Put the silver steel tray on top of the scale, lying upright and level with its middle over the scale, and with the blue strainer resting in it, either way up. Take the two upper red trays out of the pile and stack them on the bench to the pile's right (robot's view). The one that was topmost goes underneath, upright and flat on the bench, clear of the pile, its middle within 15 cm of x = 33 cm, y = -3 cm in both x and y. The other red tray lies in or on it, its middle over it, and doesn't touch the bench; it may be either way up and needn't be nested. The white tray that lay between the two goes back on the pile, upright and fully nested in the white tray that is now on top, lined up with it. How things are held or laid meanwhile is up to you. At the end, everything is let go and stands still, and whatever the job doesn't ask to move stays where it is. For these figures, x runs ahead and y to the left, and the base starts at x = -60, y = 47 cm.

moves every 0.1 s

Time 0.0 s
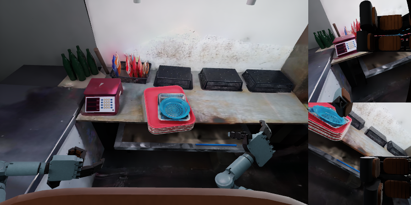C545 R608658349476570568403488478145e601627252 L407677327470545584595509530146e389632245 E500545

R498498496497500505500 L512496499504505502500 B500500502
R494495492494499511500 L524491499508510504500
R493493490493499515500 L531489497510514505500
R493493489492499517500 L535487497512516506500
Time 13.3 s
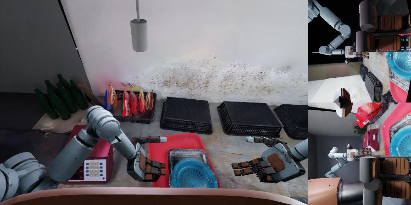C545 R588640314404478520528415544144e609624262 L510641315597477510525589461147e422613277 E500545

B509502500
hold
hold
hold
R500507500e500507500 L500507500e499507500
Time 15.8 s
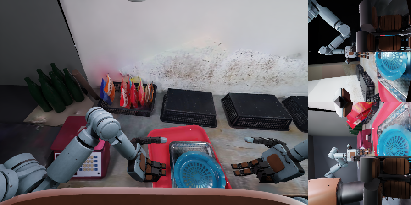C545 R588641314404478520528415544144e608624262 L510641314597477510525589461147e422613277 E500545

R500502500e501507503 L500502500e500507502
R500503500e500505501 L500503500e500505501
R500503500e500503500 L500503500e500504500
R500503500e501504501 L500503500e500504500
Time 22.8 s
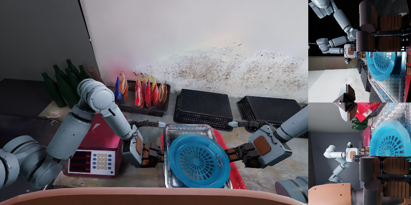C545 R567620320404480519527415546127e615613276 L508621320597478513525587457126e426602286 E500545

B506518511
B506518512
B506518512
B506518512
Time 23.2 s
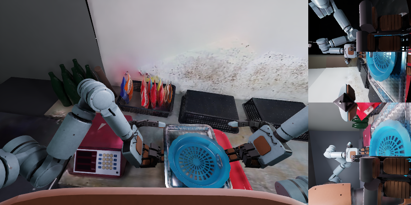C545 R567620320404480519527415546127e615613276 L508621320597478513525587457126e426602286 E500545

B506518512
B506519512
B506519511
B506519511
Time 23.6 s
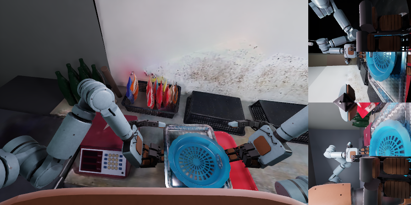C545 R567620320404480519527415546127e615613276 L508621320597478513525587457126e426602286 E500545

B505518512
B505518512
B505518512
B506518511
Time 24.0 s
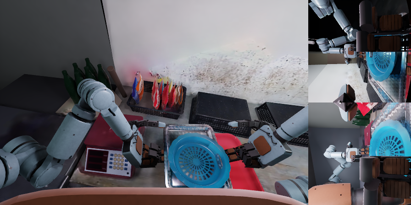C545 R567620320404480519527415546127e615613276 L508621320597478513525587457126e426602286 E500545

B506518511
B506518512
B506518512
B506518512
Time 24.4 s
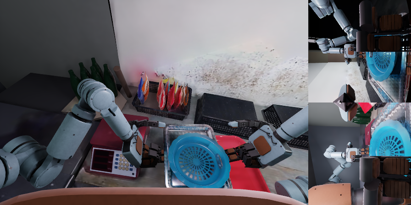C545 R567620320404480519527415546127e615613276 L508621320597478513525587457126e426602286 E500545

B506518511
B506518511
B506518512
B506518511
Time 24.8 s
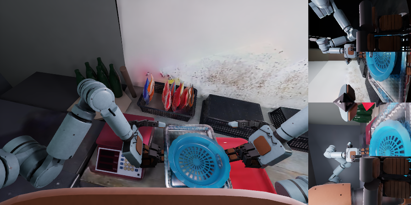C545 R567620320404480519527415546127e615613276 L508621320597478513525587457126e426602286 E500545

B506518512
B506518512
B506518512
B506518512
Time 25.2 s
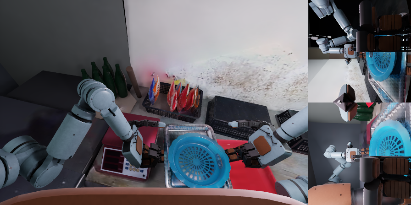C545 R567620320404480519527415546127e615613276 L508621320597478513525587457126e426602286 E500545

B506518511
B505518511
B505519511
B505518512
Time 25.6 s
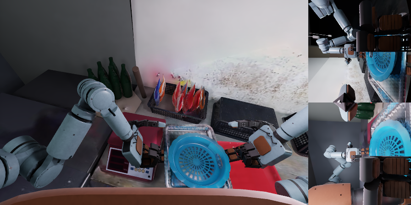C545 R567620320404480519527415546127e615613276 L508621320597478513525587457126e426602286 E500545

B506519512
B506518512
B505513508
B504509505
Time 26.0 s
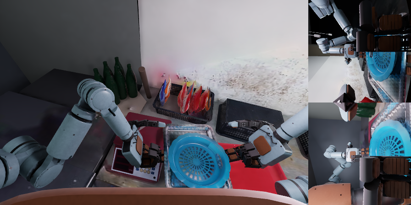C545 R567620320404480519527415546127e615613276 L508621320597478513525587457126e427602286 E500545

hold
hold
hold
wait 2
R495500503 L496500504
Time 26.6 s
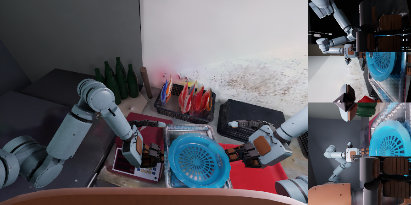C545 R567620320404480519527415546127e614613276 L508621320597478513525587457126e426602287 E500545

R490500507 L491500509500501500500
R478500515500501500500 L479500519500502500500
R468499522500503500500e498487514 L469500527500502500500
R458499528500503500500e494483518 L459500537500502500500
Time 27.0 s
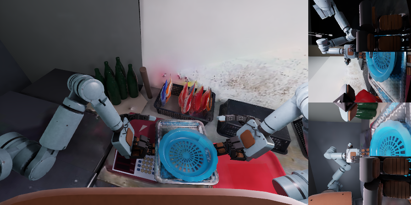C545 R556620328405480523529415545128e611609281 L497621329597478509523587456126e419599291 E500545

R454501533500502499500 L452500543500503500500
R450500535500503500500 L450500545500502500500
R449499535500503500500 L450500545500502500500
R450499533500503500500 L451499544499502500500
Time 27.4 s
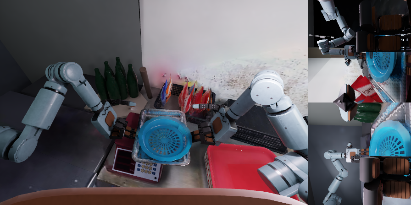C545 R535620344406480528531415543127e599601290 L476621348597478503521587455126e407591299 E500545

R452499532500503500500 L452499543499502500500
R459504527500502500500 L460503536500502500500
R466509523500502500500 L468507530
R477520516 L478518521499500500500
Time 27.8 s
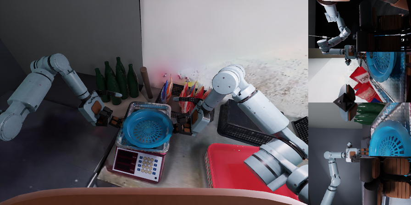C545 R519623356407480531532415542127e586592294 L460624363597478499519587454125e403577305 E500545

R485529509 L486527513
R492524504499501500500 L494522506e508489503
R498517500 L501514501e506504501
R499509500 L502507500
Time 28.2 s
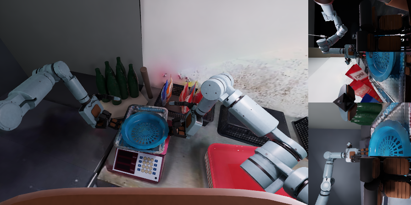C545 R516632358407480532532415542126e583593293 L457632366598478500519587454124e405571306 E500545

R499502500
hold
hold
hold
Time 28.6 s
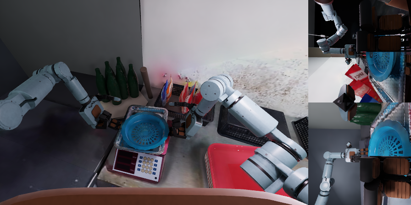C545 R516633358407481532532415542126e583593293 L457633366598478500520586454124e406571306 E500545

hold
R499500499500500500522 L501500500500501500521
R499500499500500500522 L501500500500501500522
R500500500500500500507 L500500500500500500508
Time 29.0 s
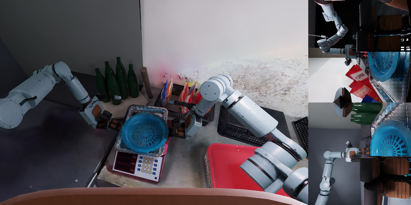C545 R515632358407480531532415542142e583593293 L458632365597477499520586454141e406570306 E500545

hold
hold
hold
R505501499 L495500501
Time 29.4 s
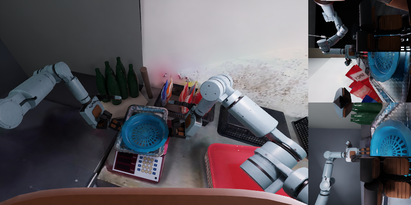C545 R515632358407480531533415542143e583593293 L458632365597477499520586454141e406570306 E500545

R510501499 L490500502
R513499499 L487499502
R513497498 L487497502e496508500
R509488499 L491488502e499509499
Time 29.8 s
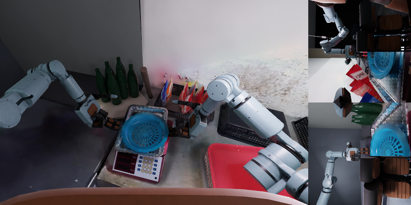C545 R520631357407480531533415542143e587594293 L452630366597477499519586454141e404571307 E500545

R505479500 L496480501
R503469500 L496470500
R503462499 L494464499
R498468495501498500500e494491504 L485470493501499500500
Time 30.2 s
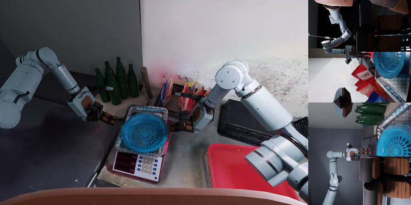C545 R522617356407480531532415542143e587590296 L450617365597477499520586454141e403573306 E500545

R493477491501497500500e491496501 L478478487501497500500
R487488486500496501500 L470492479500497500500
R485495484500495501500 L465498475500496500500
R482498481500495500500 L458501470500494501500
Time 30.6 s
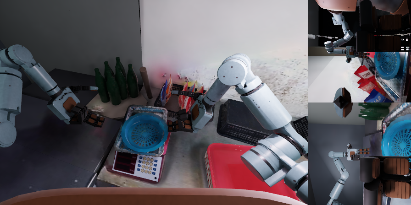C545 R516612350406479525530415544143e584589296 L436612356597476505523586455141e393587301 E500545

R480498480500495500500 L454501465500495501500
R479498480500494500500 L453502463500495501500
R478498480500494500500 L453501464500494500500
R478498481500494500500 L453500463500494500500
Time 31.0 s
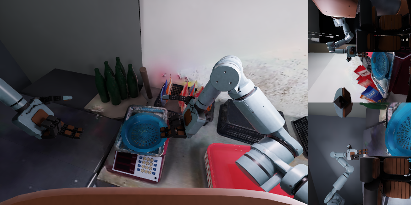C545 R507611342404479517527415546143e579590294 L416611341596476514528586458142e375598290 E500545

R478498481500494500500 L452501461500495501500
R481499484500495500500 L457502465500495502500
R483499487500495500500 L464501469500496501500
R488499491500497500500 L475501478499498501500
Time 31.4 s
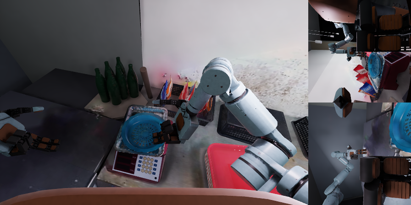C545 R499611335403479510523416549143e574589293 L399610327595477520530587460142e355599276 E500545

R493499494500498500500 L485501488499498501500e480494481
R497500498 L494501494e487496489
L498502497
hold
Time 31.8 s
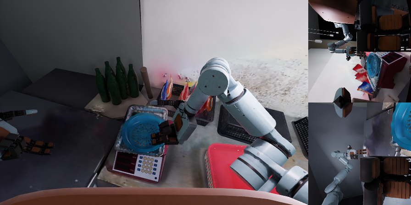C545 R498611335403479508522416549143e574589293 L396610324595477522530586460142e351598272 E500545

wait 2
B499495498
B497490496
B496486494
B495483493
B494482493
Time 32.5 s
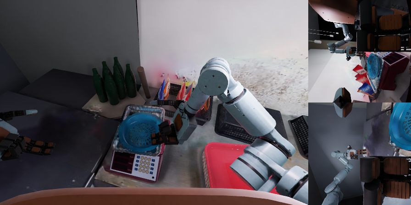C545 R498611335403479508522416549143e573589293 L396610324595477522530586460142e350598272 E500545

B494482493
B494482493
B493482493
B493482492
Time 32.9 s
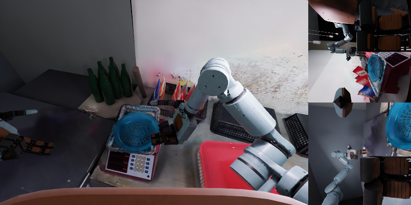C545 R498611335403479508522416549143e573589293 L396610324595477522530586460142e350598272 E500545

B493482492
B493482493
B494482493
B494482493
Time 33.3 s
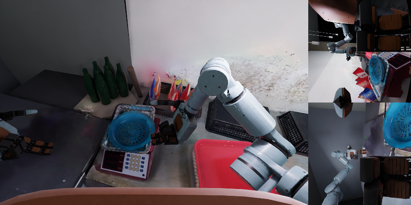C545 R498611335403479508522416549143e573589293 L396610324595477522530586460142e350598272 E500545

B494482493
B493482493
B493482492
B493482492
